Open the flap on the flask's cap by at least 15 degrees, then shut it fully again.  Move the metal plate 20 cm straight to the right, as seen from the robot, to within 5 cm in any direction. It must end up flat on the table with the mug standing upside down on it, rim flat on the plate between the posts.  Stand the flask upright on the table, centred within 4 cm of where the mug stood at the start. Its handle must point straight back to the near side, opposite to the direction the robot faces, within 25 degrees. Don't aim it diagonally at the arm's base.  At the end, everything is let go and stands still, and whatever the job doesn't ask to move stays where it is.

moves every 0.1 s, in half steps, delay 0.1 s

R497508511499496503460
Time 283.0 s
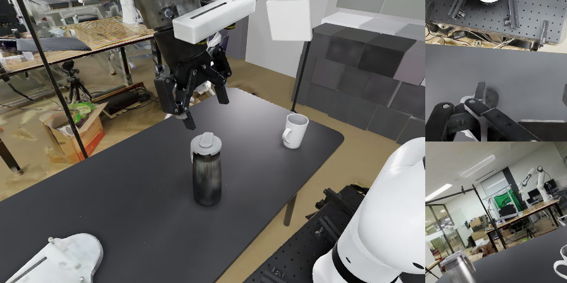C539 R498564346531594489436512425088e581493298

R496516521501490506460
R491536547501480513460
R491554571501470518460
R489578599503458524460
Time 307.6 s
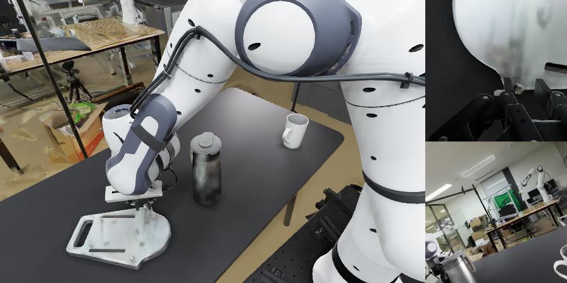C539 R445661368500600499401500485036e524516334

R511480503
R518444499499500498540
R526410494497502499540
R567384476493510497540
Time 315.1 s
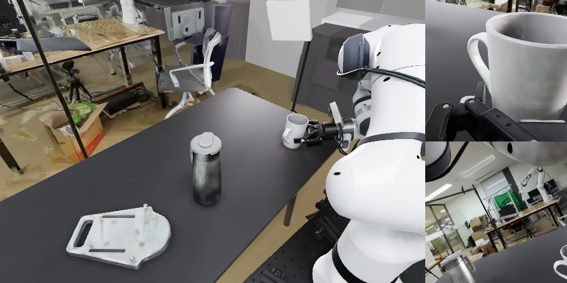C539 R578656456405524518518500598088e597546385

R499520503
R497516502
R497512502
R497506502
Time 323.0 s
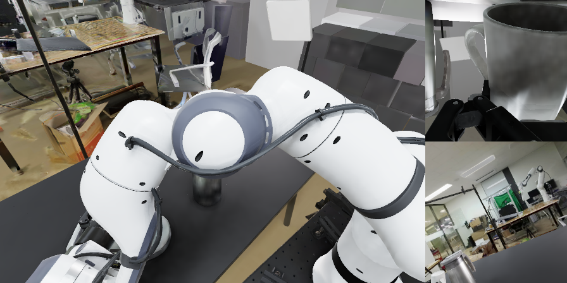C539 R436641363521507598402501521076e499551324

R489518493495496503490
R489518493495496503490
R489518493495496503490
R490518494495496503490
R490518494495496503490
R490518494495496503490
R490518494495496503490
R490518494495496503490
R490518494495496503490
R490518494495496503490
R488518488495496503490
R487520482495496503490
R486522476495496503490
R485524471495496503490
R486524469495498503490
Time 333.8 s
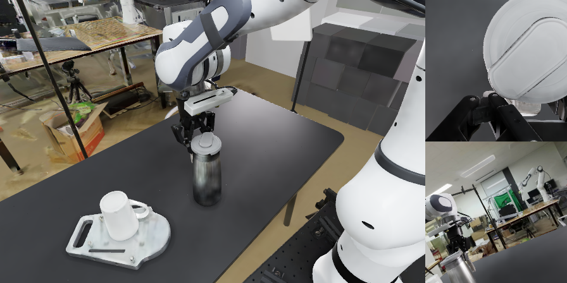C539 R488624394513597481421498438052e557499337

R492510507
R492508507
R494506506
R494500506
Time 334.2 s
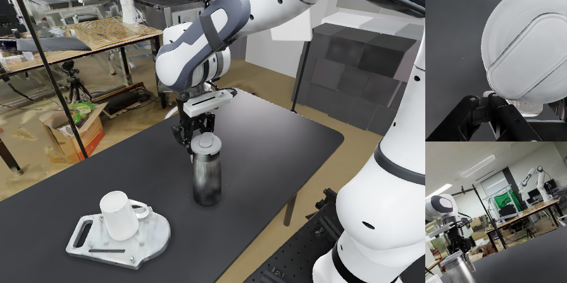C539 R488625394513597482420499440052e556499338

R494498506
R496496505
R499496503
hold
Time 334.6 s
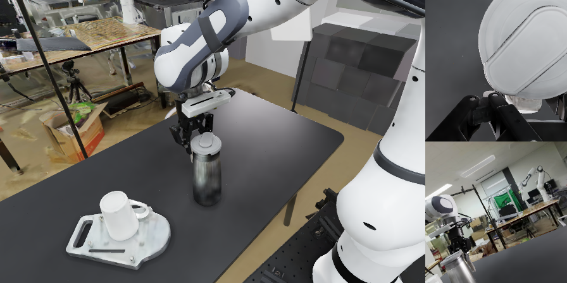C539 R487625395513598483420500440052e556500338

hold
R503500498
R503500498
R503500498
R503498498
R503498498
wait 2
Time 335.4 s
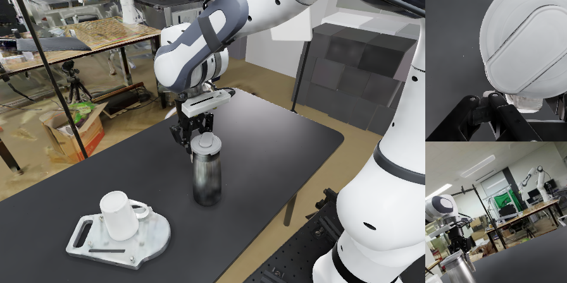C539 R487625395513598482420500440052e556500339

hold
hold
R502500499500500500460
R501500497500500500460
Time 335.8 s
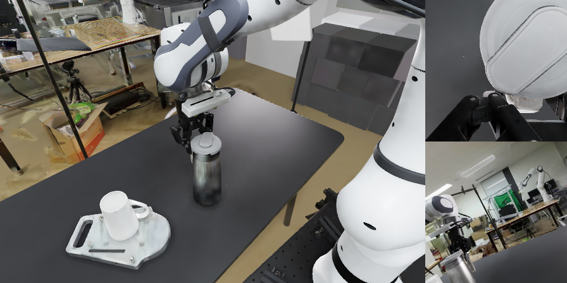C539 R487625395513597482420500440051e556500339

R501500497500500500460
R501500497500500500461
R502500496500500500471
R502500496500500500474
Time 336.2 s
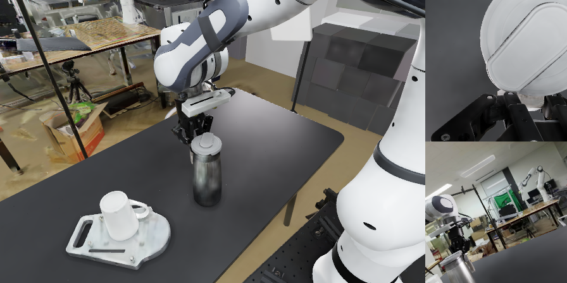C539 R487625395513597482420500440026e556500339

R503488498500500500474
R503474498500500500474
R512456505500506500490
R519440512500514500490
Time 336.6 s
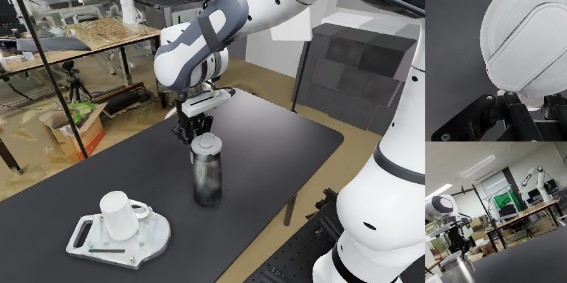C539 R487625395514597482420500440026e556500338

R541438529501532502490
R558442542499548503490
R583450558500566504490
R602458565500578504490
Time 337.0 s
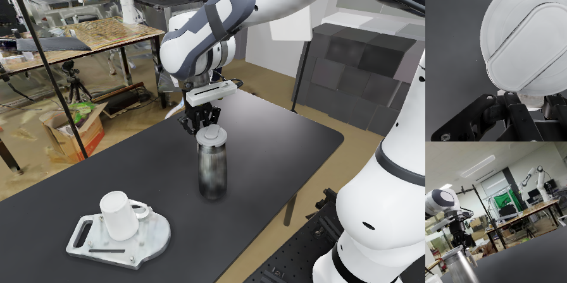C539 R493619400513597481412502452026e559498336

R613466565500586504490
R617474560499592505490
R617480552499594505490
R612482547500594504490
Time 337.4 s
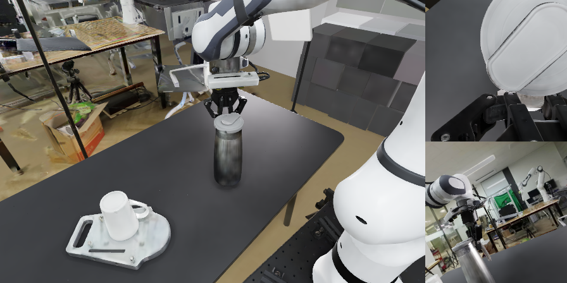C539 R511616413504597477400502492026e564497336

R608484545502594503490
R604486545505594504490
R600486543506594506490
R599488541506596506490
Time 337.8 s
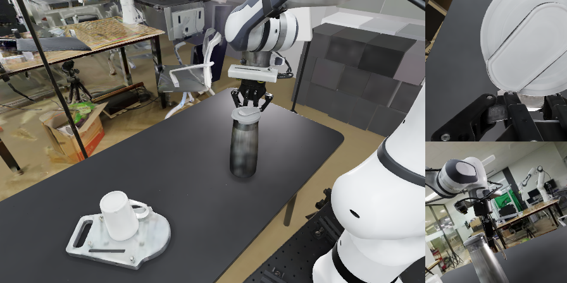C539 R530615421494597477408504538026e569496335

R598488539506596506490
R597486538506596506490
R593486535508596505490
R590486535508596505490
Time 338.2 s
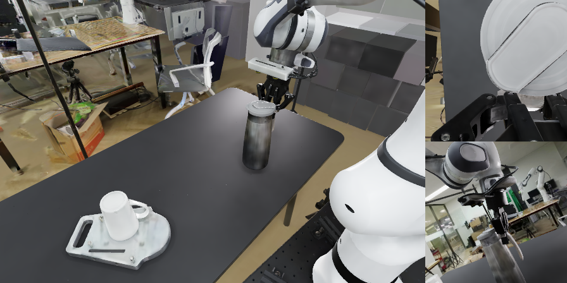C539 R547616428485597483435504576026e573496334

R584486532508596505490
R581484531508596505490
R577484531508596505490
R575484532508596505490
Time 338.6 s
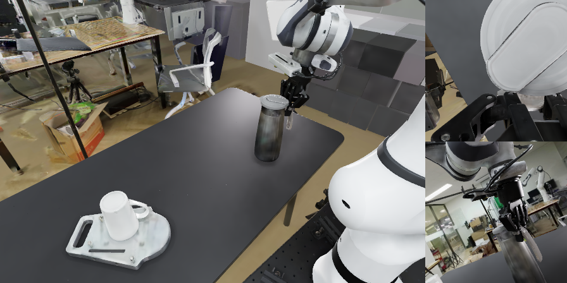C539 R562616434480598492477503597026e576495333

R571484532508596505490
R569486534507596503490
R564488534507596503490
R561488536508596505490
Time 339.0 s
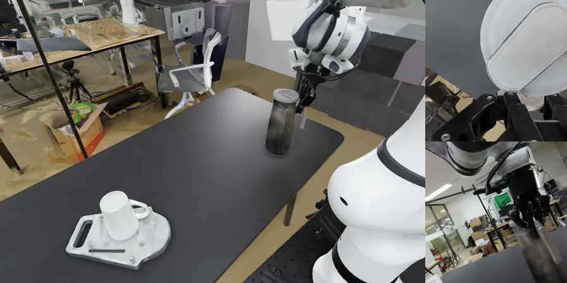C539 R574616439480598502524503597026e577495333

R557492538508592505490
R553496538509588504490
R541512534507570503490
R531528528507554503490
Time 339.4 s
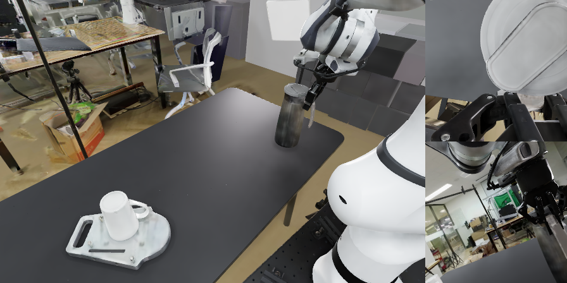C539 R583616444484598511563502578026e579495333

R518536519505534501490
R512540516505522501490
R507532512505514501490
R503522512508510502490
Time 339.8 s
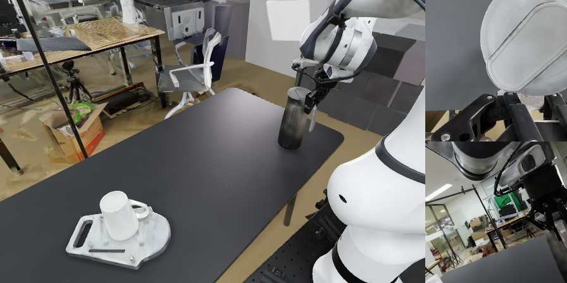C539 R586622445486598513574502567026e579497337

R501512513508508502490
R498506513509506504490
R498508508507506503490
R498510508507506503490
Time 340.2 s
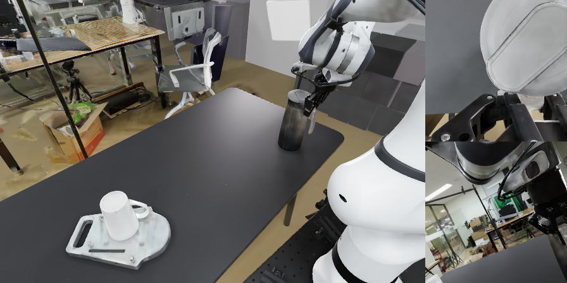C539 R587624446486598514575501566026e579497339

R498510508507504503490
R498510508507504503490
R497510507507504503490
R499508505507504503490
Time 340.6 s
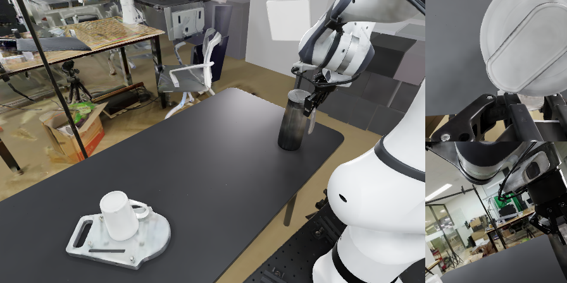C539 R587624446486598514576501565026e579497339

R499508505507502503490
R498506504
R498506501
R500506500
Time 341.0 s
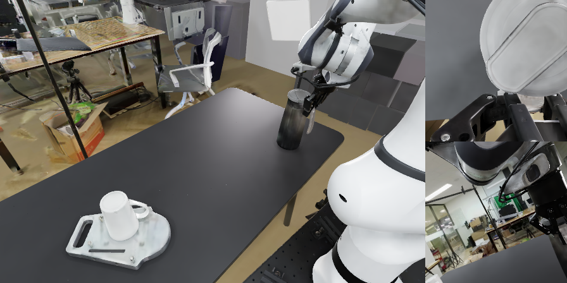C539 R586625447485598516577501564026e579497339

R502506499
R503506498
R502506496
R502506496
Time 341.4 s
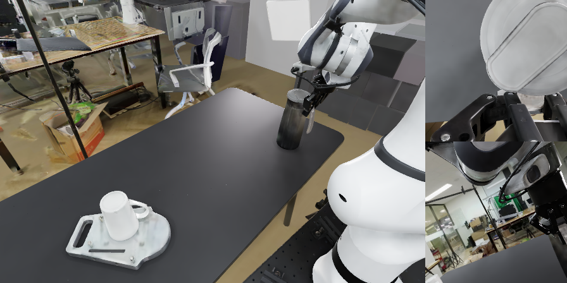C539 R586625447485597517577500564026e579497339

R504506495
R504506495
R502506496
R502502496499500498536
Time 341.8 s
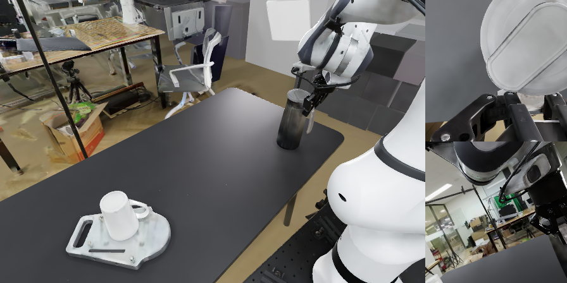C539 R586625447485597517576500565026e579497339

R501500497499500498536
R502500496499500498536
R503496498499500498527
R505478497499500498517
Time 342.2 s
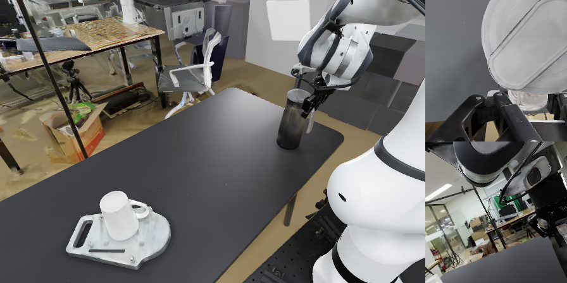C539 R586626447485597517577501564049e579498340

R509460495500500500508
R513434490502500499526
R518410483499500498526
R519382473499500498523
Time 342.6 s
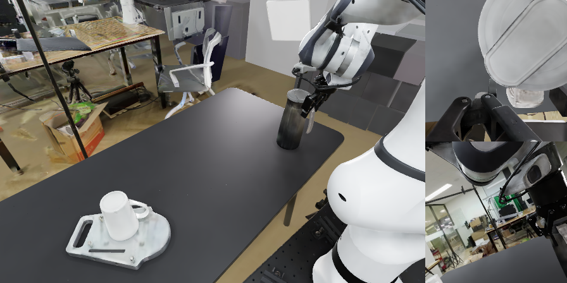C539 R587624447485597518577500564069e579497338

R522360466497500499514
R521358464
R521362464
R517390469493504497500
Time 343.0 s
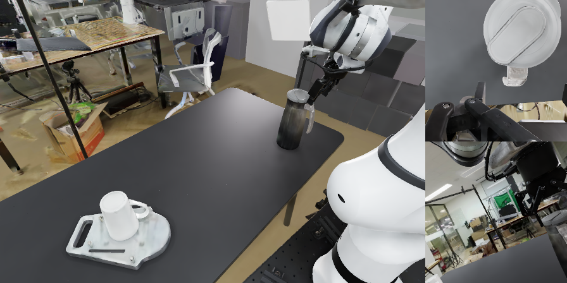C539 R589609445484597519575499566088e579494328

R513418476493504497500
R512448481493504497500
R511468487493506497500
R512478488492506495500
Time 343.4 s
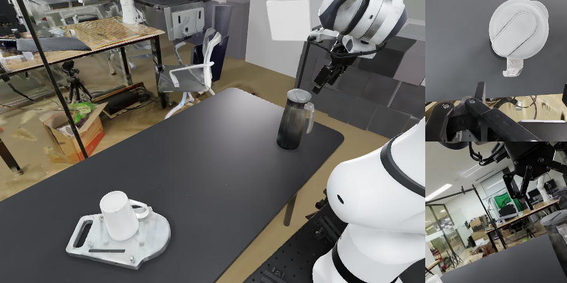C539 R590599442483597520575499566088e579493320

R512480488492506495500
R510480489493506497500
R510480489493506497500
R508480493495504499500
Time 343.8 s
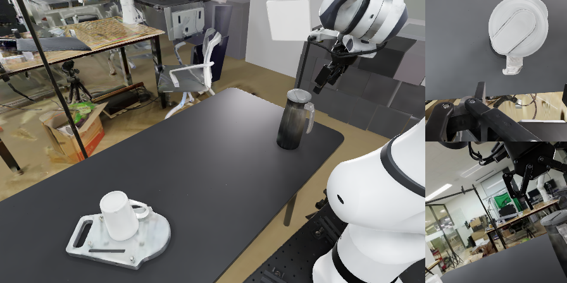C539 R591598442484597519575499566088e579493320

R504482495
R501488497
R497496499
R496502500
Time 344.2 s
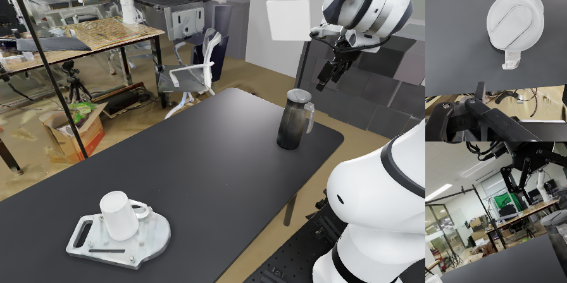C539 R592596441485597517577500564088e579493319

R494504501
R497504502
R498504501
R501504502
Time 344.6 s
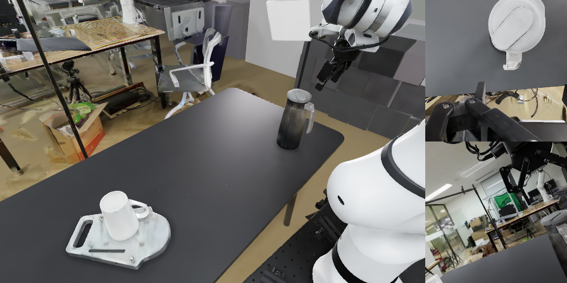C539 R591595441485597517576500564088e579493319

R501504502
R501504502
R501504502
R500504500
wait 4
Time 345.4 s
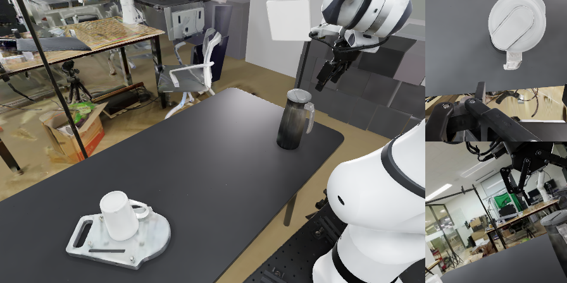C539 R591596441485597517577500564088e579493319

hold
hold
hold
hold
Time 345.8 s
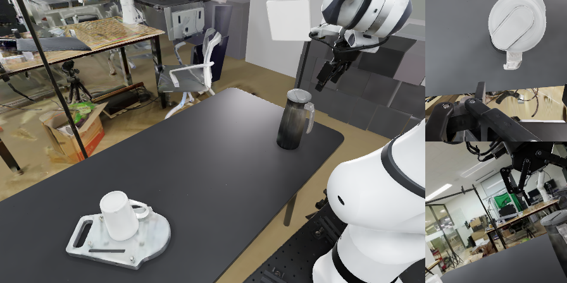C539 R591596441485597517577500564088e579493319

hold
hold
hold
hold
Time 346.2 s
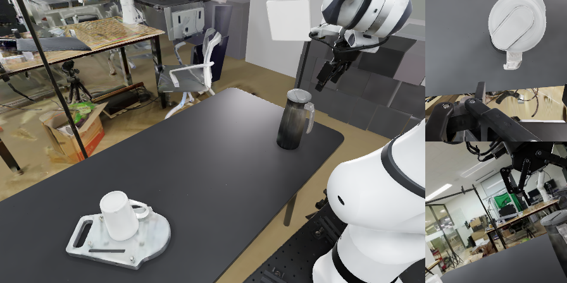C539 R591596441485597517577500564088e579493319

done
